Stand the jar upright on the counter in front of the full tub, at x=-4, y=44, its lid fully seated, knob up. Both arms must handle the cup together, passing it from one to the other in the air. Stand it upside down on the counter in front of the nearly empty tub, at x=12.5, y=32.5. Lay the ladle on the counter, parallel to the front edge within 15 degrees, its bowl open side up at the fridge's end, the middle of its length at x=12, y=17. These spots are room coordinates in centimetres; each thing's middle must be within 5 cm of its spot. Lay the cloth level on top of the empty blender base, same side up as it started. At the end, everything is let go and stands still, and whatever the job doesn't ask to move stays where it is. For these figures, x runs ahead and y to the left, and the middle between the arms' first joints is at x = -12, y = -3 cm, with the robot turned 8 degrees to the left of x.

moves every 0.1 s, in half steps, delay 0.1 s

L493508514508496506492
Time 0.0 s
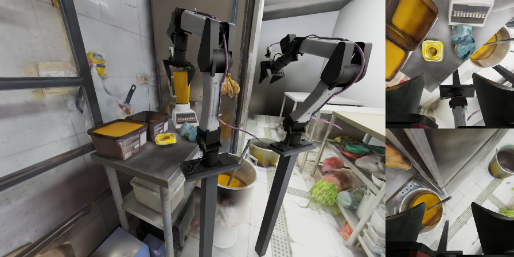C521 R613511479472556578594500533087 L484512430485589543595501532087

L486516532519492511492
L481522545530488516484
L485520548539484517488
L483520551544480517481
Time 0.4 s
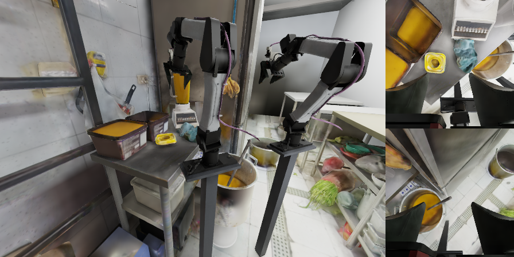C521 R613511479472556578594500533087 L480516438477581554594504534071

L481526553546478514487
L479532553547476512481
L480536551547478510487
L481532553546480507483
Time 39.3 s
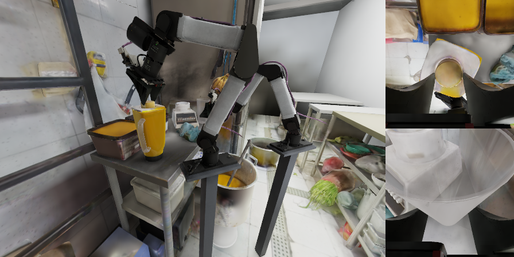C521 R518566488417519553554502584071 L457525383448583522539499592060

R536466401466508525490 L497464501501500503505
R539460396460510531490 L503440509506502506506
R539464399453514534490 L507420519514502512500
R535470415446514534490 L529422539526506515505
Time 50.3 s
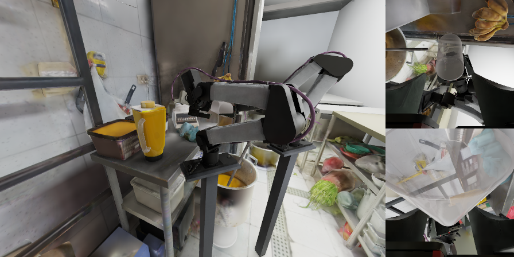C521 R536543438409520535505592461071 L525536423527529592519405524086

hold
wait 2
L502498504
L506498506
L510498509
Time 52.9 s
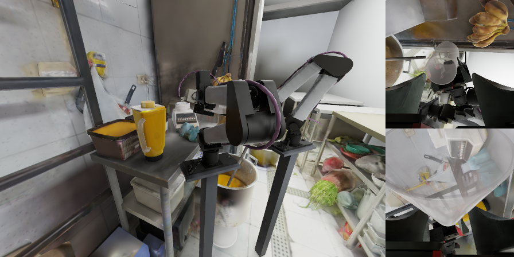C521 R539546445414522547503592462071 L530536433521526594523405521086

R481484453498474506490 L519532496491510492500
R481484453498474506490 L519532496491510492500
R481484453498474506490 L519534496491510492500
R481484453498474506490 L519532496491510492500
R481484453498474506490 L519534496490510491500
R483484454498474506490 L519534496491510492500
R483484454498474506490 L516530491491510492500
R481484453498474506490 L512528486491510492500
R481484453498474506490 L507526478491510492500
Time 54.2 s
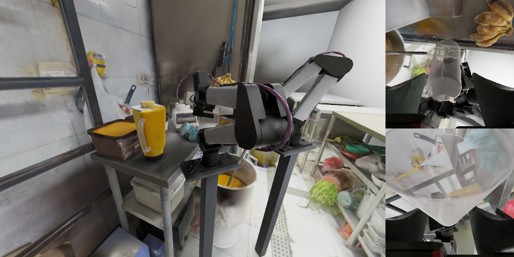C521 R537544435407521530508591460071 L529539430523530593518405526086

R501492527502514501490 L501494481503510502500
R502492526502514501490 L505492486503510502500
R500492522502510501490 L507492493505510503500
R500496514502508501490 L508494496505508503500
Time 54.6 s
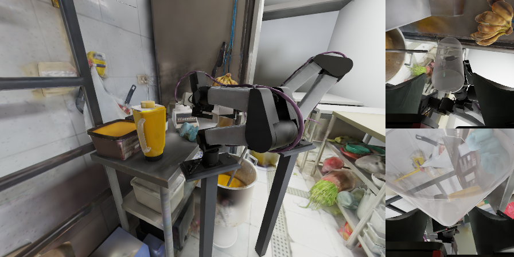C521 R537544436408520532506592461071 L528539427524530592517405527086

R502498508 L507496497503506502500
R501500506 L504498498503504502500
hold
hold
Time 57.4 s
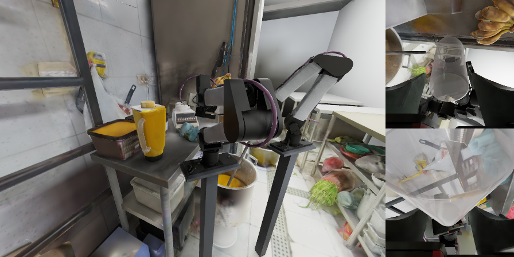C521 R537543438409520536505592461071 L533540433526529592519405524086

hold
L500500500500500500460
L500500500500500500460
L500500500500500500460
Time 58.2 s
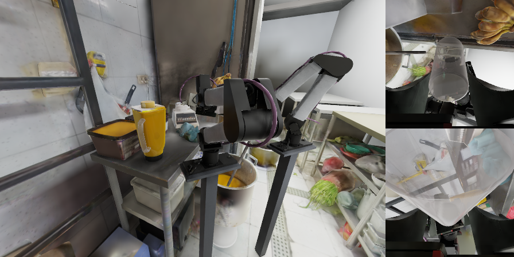C521 R537543438409520536505592461071 L533540433526529592519405524066

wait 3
R500502500500500500517
R500502500500500500517
R500502500500500500515
R501508498 L500492500
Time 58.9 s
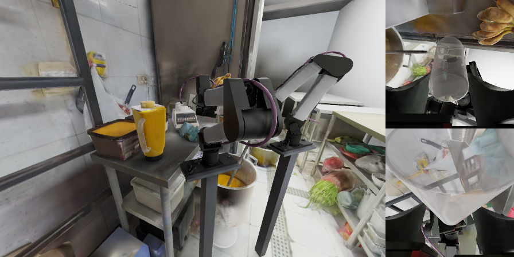C521 R536542438408518536504592462086 L533541433526530592518405526066

R501506498 L500492500
R503506499 L501492498
R502506501 L501492498
R520502492 L501492498
R537500484 L500494500
R560490475 L502494501
R578496470501500498500 L502494501
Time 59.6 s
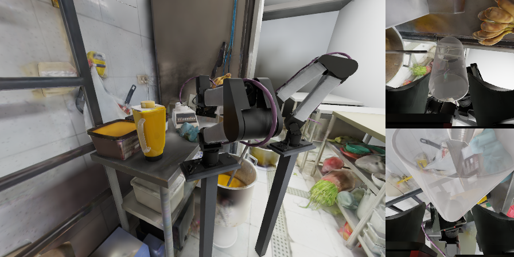C521 R539541437409519536504592461086 L533542433526530592518405526066

R576516477506498487500 L480486501498494513490
R567530483513496480500 L458478501497488527490
R547566495526492462500 L430458501496482545490
R531594504536488447500 L406436504497478561490
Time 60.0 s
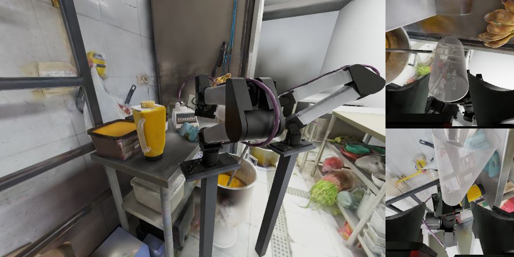C521 R551541434410524537510592463086 L530543432521537591522408532066

R522616515545482434494 L391432497491478571490
R517622521550476425494 L382436488483480575490
R519614525553468425494 L380442477473482576490
R521604529552460427500 L379444469468486575490
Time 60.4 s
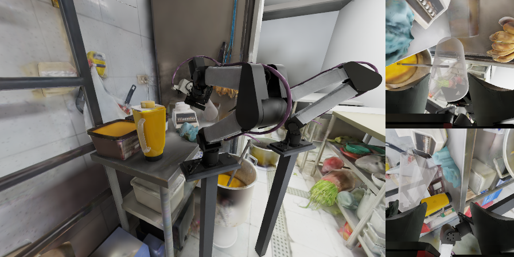C521 R555560436421550535545587479081 L514535429497550587542422546066

R530604530550454425500 L379454464459492571490
R532602531548450426500 L380460460452496567490
R538602530544444428494 L384476465443506556490
R543602534541442429494 L386488469439512548490
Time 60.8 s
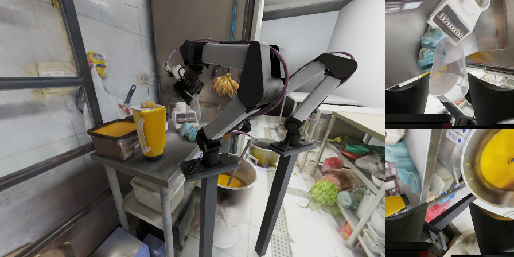C521 R559578439438573529577563508078 L497529423475566571558451566066

R548600532535436430494 L392508481437522537490
R551598532531432432500 L399528489434528526490
R550594534528428434500 L411546500439534512490
R553592533522424435500 L416558511443536505490
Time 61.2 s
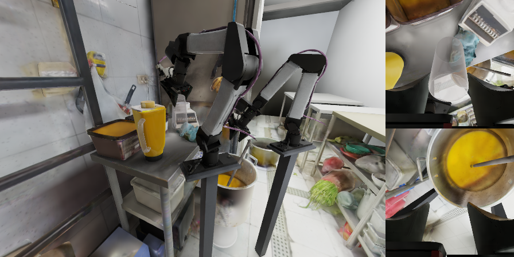C521 R565595442459588522586531540072 L482534421472584546568483572066

R553592533518420437495 L432566515457532500490
R553590533514418440495 L445566514467528499490
R553588533509416443494 L457550510482520502490
R553588533506414444500 L463538509491512506490
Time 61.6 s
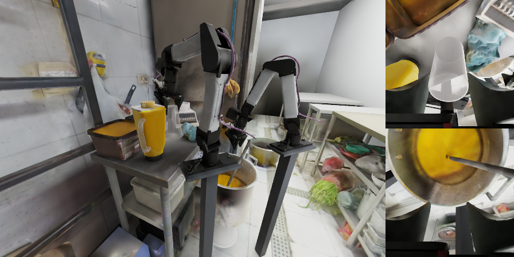C521 R571610446481597514569503572067 L473546423482594528577496563066

R550586534503412446495 L473530504497508505490
R548586532497410447500 L485534494494504501490
R544584532493408449500 L493538488491502499490
R541584532491406453500 L496536488491502499490
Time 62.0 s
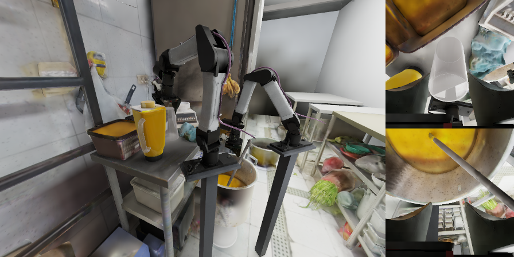C521 R576625450502600508534492594062 L469549425480593530580498560066

R536582532490404454500 L497528491493502500490
R533582530487402455500 L497522491493502500490
R527578528484404456500 L498518489493502500490
R523576527483406457500 L497516491493502500490
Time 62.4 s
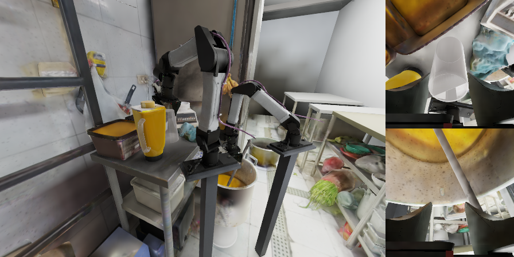C521 R579640455520598506488496599062 L469551425480594529580498560066

R519564525484418463500 L497516491493500500490
R519554522486426467500 L497512493494500498490
R518530512491450474500 L497510493
R517512504495468482500 L498504496
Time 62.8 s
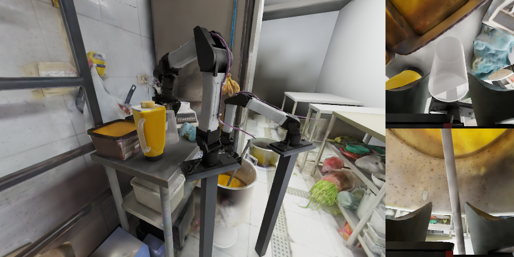C521 R580651460532594509453508588062 L469553425481594528580498560066

R516502498496482488500
R517502497497488491500
R519502493497490491500
R521502490497492491500
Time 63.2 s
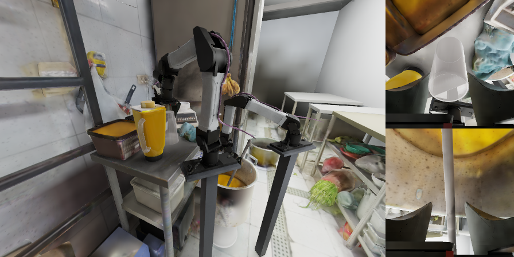C521 R579651461534594510446510584062 L469553424481594527580499560066

R519502489498494492500
R517502490499496494500
R516502491
R511502495
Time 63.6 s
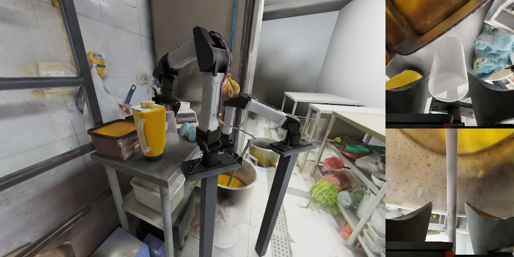C521 R581652460536593511444512582062 L469553424481594527580499560066

R504502498
hold
hold
hold
hold
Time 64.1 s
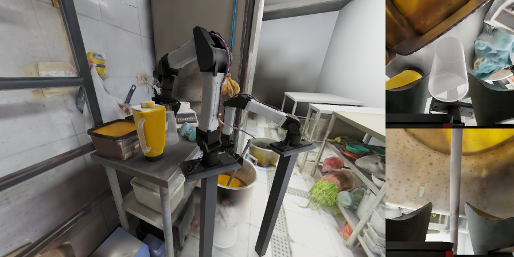C521 R582652460537592511444513582062 L469553424481594527580499560066

R499510502 L500500500500500500522
R499522504 L500500500500500500522
R499538504 L500484500500500500519
R495546511 L499468502
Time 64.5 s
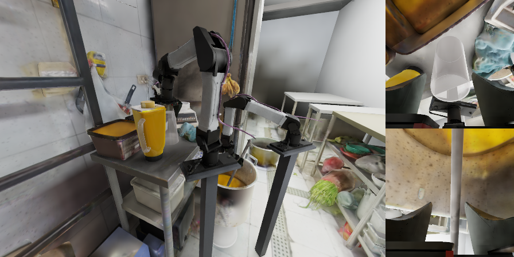C521 R583654459537592510444514582062 L469553424482595526580499560086

R490548515 L500444507
R489548517 L499428512507500507500
R490546515 L521426512509502511500
R491542513 L543430512512502515500
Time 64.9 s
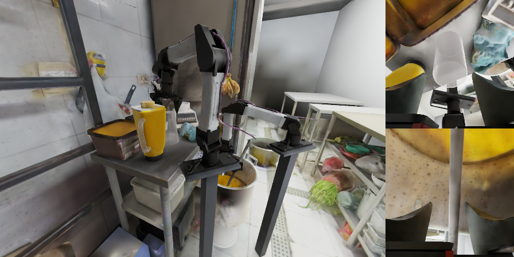C521 R583662459537592511443514581062 L470546423483595525580499560086

R492540512 L577440511515502520500
R491538513 L598446513524500526500
R491532513 L607484509528496523500
R492526512 L603522512527492518500
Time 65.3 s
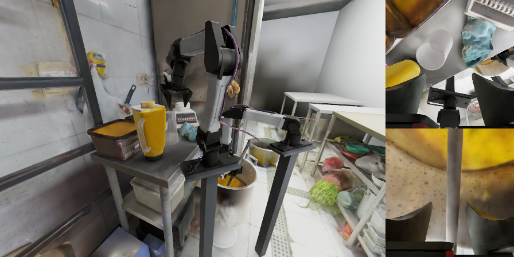C521 R583669459538592511443514581062 L483538425475591533584503555086

R491516513 L584562518524490514500
R491508513 L567584526524488511500
R491502513503502502460 L540598530520484509500
R491500513502502501460 L523602530518482510500
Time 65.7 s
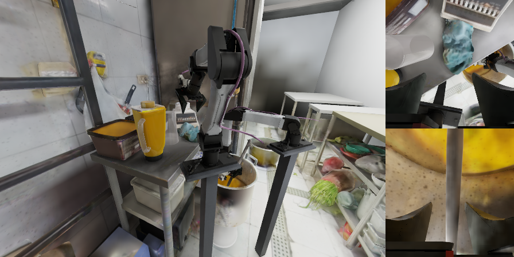C521 R583672459538592510443514581053 L498548431469583547585501553086

R491502513502502501460 L507592526514484507500
R497502508500504500477 L499584519510486507500
R498502506500504500481 L498554506504490505500
R498502506502502501481 L502530497501494503500
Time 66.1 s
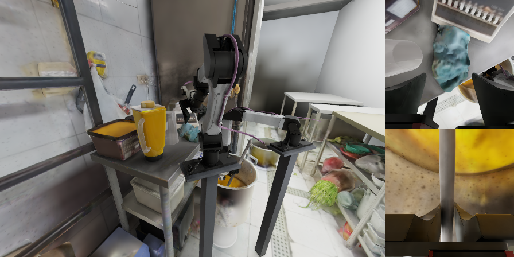C521 R582672460537592511443513581020 L499562437463577552581500558086

R499502504502502501481 L502508497
R499500504 L503506499
R501494506 L504506498
R503488507 L504506498
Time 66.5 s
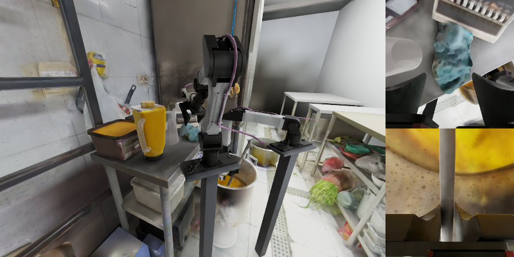C521 R582672460538592511444514581020 L499564436462577551580500559086

R504476508 L504504498
R506466509
R507456512
R506446516 L500496500
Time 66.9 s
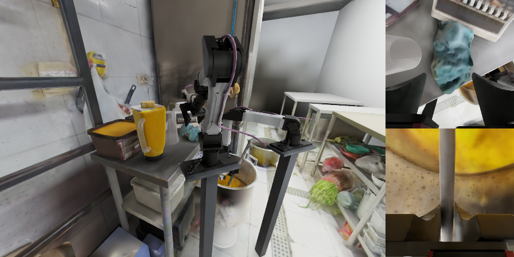C521 R582672460537592510444513582020 L499565436461577551580501560086

R500444517 L501496503
R488444518
R475452519504496505490
R469458520506496506490
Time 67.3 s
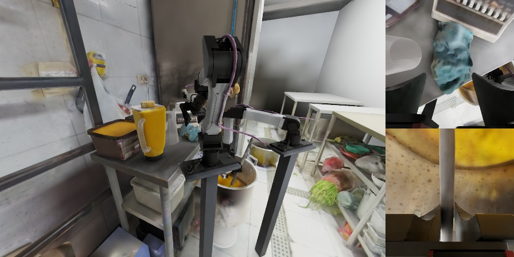C521 R587668460539592508446516583020 L499565436461576552580500560086

R472462517506496506490
R476464515505496503490
R476466515505496503490
R472466517506496506490
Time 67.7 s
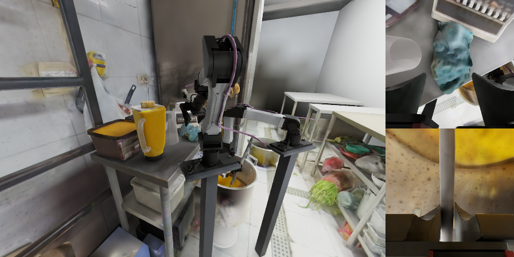C521 R587667460539592508446516582020 L499565436461576552580500560086

R473470515505496503490
R479478513
R491490506
hold
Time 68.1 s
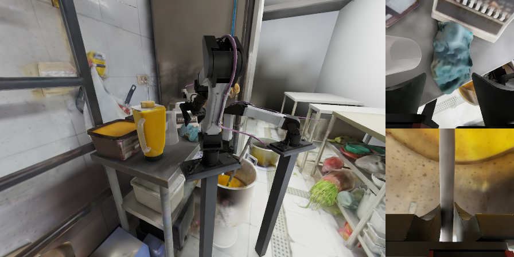C521 R584664462537592510445513582020 L499565436461576552580500560086

hold
hold
hold
hold
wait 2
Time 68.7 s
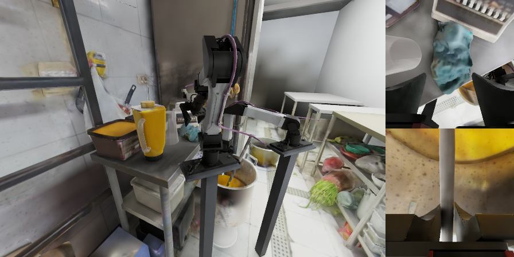C521 R584663462538592511444513582020 L499565436461576552580500560086

hold
L491506510
L482512524501500503500
L470524533502500504500
L460532538
L462542532499502504500
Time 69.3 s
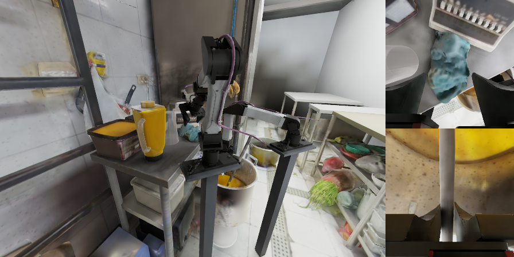C521 R584663462538592511444513582020 L497566442459573555579499561086

L470552523496504502500
L481558511494504501500
L488568497491504499500
L492570490489504498500
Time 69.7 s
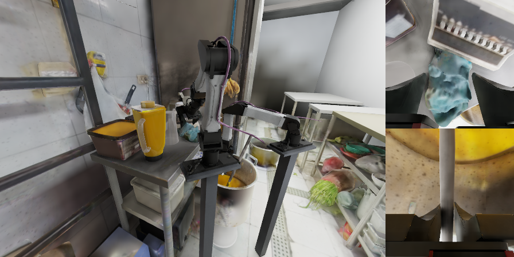C521 R584663462538592511444513582020 L492572449457570557579498561086

L493568488489504498500
L496560488491502499500
L497554486491502499500
L498538484492502497500
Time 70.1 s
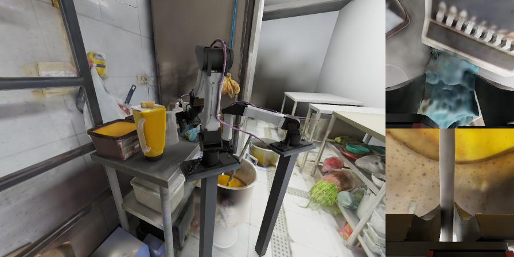C521 R584663462538592511444513582020 L491581450458571556579499561086

L498524484494502498500
L497516486494502498500
L498514489494502498500
L499514487494502498495
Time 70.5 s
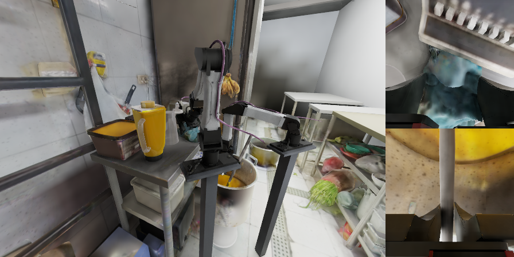C521 R584663462538592511444513582020 L491583449458571556579499561086

L499514487494502498495
L498512489496502499495
L498510492496502499495
L501506496497502501495
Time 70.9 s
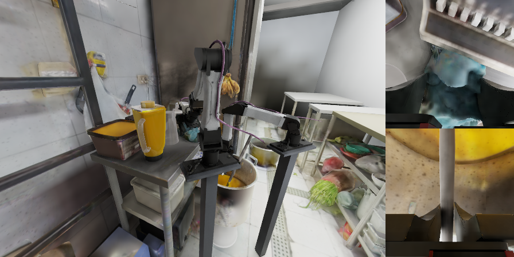C521 R584663462538592511444513582020 L491584448458573555580500561080

L501502498498500499495
L501500498500500500495
L500500500500500500495
L500500500500500500495
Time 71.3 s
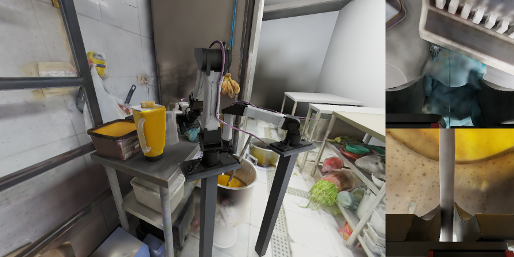C521 R584663462538592511444513582020 L491584448459573555580500560074

L501500498500500500495
L500500500500500500495
L503490495500500500508
L506480492
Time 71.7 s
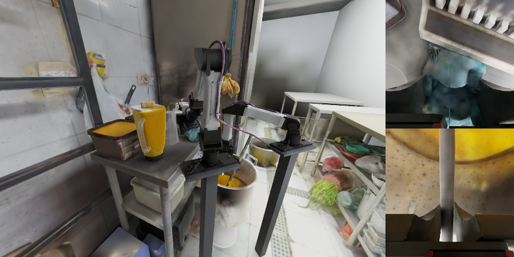C521 R584663462538592511444513582020 L491584448459573555580500560073

L509464487
L509446490
L506420502509498501500
L503402514512498503500
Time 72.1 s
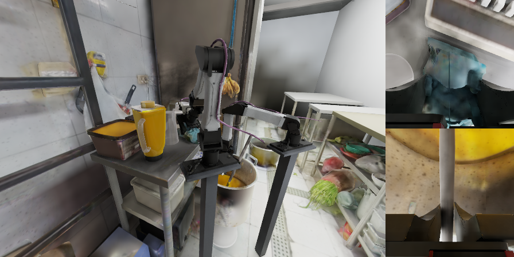C521 R584663462538592511444513582020 L492583442460577550580503560073

L501376534517500504500
L498360547521502505500
L497352561521510505500
L500350568521516505500
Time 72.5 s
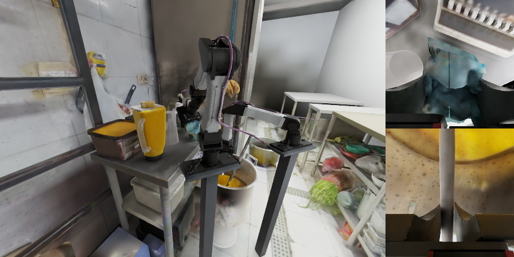C521 R584663462538592511444513582020 L492569442460578549580504559073

L506352581519526503500
L507354589519534503500
L507370597515538503500
L506390595511538502500
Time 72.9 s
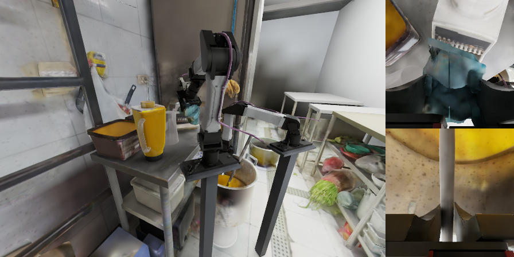C521 R584663462538592511444513582020 L492549454466574558587501550073

L496420599508532503500
L488440600509524504500
L479466599508516503500
L474482596506510502500
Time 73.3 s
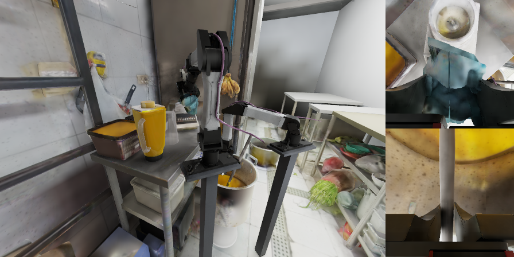C521 R584663462538592511444513582020 L491540469474573564593501537073

L473488586507506500500
L476486578509504501500
L486474553511502502500
L491466535511502502500
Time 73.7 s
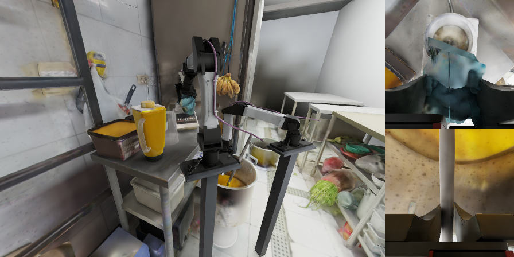C521 R584663462538592511444513582020 L487543480476574562594501535073

L494462523511502502500
L497462519511502502500
L496470517509502501500
L497472515509502501500
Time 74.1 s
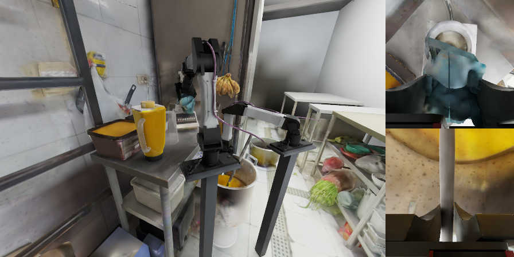C521 R584663462538592511444513582020 L487542482476573564594501534073

L497476512507500500500
L499484509
L499492504
hold
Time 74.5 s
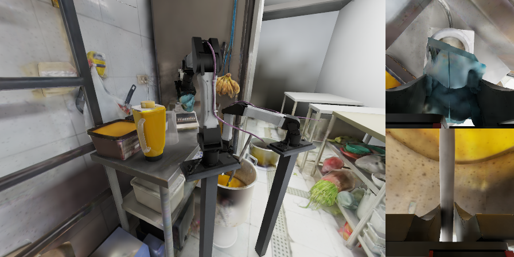C521 R584663462538592511444513582020 L486539484476571566594501534073

hold
hold
R504482491501510496490 L496508502
R510464482500518490490 L495514504
R512442475503532485490 L490522508
